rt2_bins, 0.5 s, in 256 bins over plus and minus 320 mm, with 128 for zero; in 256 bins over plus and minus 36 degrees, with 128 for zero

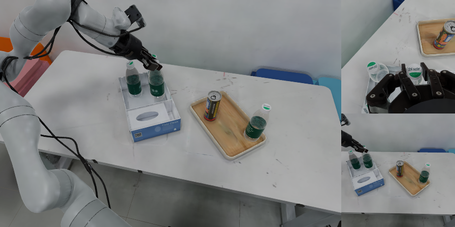R 510 191 233, 57 -31 -76, -49 -87 0, 32. Camera 17 -214 767, 50 35 -80, 56 -83 -1

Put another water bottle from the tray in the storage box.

0 128 128 111 128 128 128 255
